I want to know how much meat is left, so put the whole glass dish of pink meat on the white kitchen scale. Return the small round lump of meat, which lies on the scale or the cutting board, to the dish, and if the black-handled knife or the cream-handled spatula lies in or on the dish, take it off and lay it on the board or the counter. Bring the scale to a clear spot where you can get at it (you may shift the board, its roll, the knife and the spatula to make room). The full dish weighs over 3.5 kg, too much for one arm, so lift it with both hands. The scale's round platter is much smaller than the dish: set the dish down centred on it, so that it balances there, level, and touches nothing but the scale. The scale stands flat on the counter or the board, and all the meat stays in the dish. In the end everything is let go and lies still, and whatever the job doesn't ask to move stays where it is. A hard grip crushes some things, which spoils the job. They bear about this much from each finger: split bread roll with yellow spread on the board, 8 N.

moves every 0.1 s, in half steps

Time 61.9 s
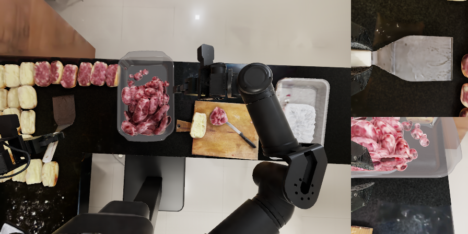C587 R502667285457590510590543502023e563596215 L364679238497597524599500514027e320591161

L500518500
L500516500
L501516501
L501512501
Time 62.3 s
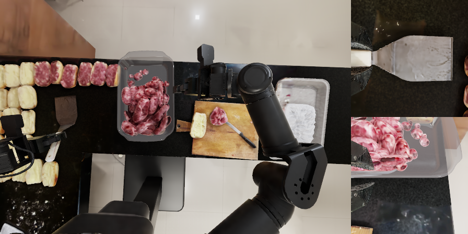C587 R502667285457590510590543502023e563596215 L364682238497597524599500514027e320591162

L500510500
L499510501
L499510501
L501508501
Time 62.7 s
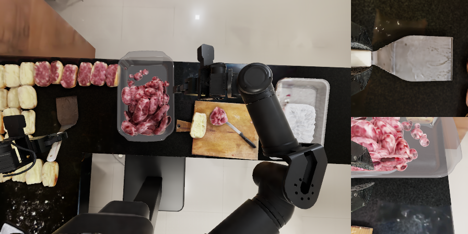C587 R502667285457590510590543502023e563596215 L364684238497597524599500514027e320591163

L501508501
L501508501
L499508501
L499506501
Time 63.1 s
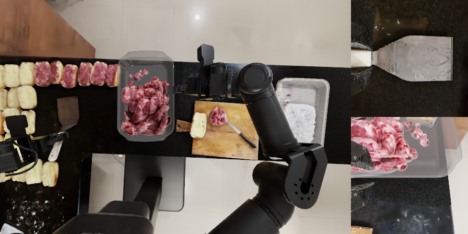C587 R502667285457590510590543502023e563596215 L364685238497597524599500513027e320591163

L500504503
L500504503
L500506503
L501506501
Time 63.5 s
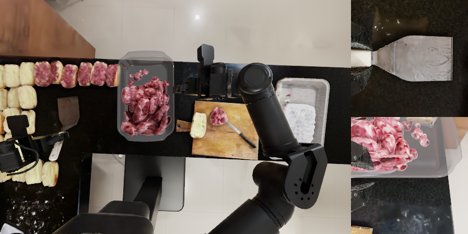C587 R502667285457590510590543502023e563596215 L364687238497597524599500514027e320591163

L501504501
L500504500
L500504503
L500506503
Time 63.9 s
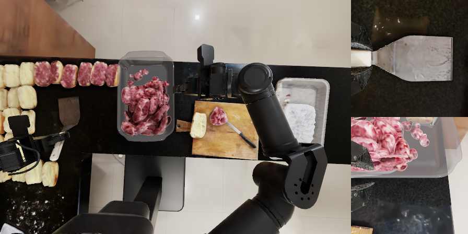C587 R502667285457590510590543502023e563596215 L364687238497597524599500514027e319592164

L500506503
L500504500
L500502500
L500502503
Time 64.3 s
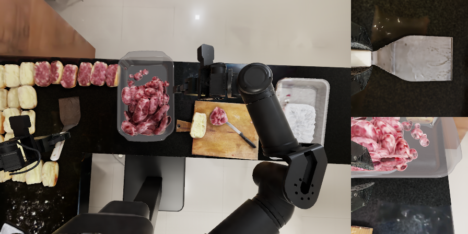C587 R502667285457590510590543502023e563596215 L364688238497597524599500514027e319592164

hold
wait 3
R500500500500500500540 L500500500500500500525
R500500500500500500540 L500500500500500500525
R500500500500500500540 L500500500500500500522
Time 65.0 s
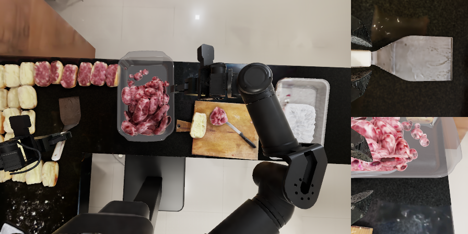C587 R502667285457590510590543502057e563596215 L364688239497597524599500514045e319592164

R500500500500500500540 L500500500500500500510
R500500500500500500533
R500500500500500500522
R500500500500500500510
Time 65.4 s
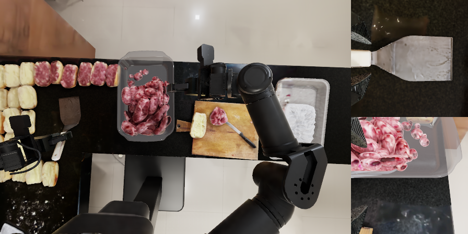C587 R502667285457590510590543502094e563596215 L364688239497597524599500514051e319592164

hold
hold
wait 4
L500488500
L500476500
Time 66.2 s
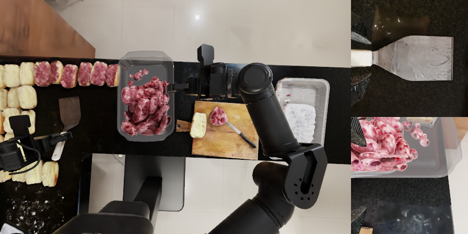C587 R502667285457590510590543502095e563596215 L364687238497597523599500514051e319592164

L499468501
L499468501
L499478504
L499476504
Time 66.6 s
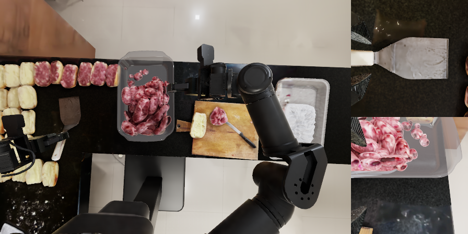C587 R502667285457590510590543502095e563596215 L364682238497597523599500514051e320591162

L500472500
L499472501
L499474501
L499476501
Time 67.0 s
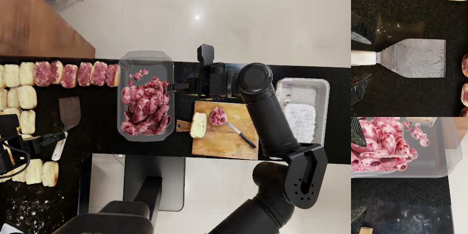C587 R502667285457590510590543502095e563596215 L364677238497597523599500514051e320591161

L499478504
L499484501
L499484501
L499484499
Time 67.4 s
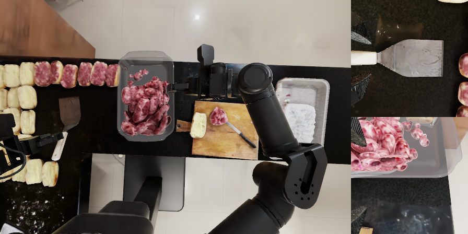C587 R502667285457590510590543502095e563596215 L364674238497597524599500514051e320591161

L499484501
L499486501
L499488501
L499488501
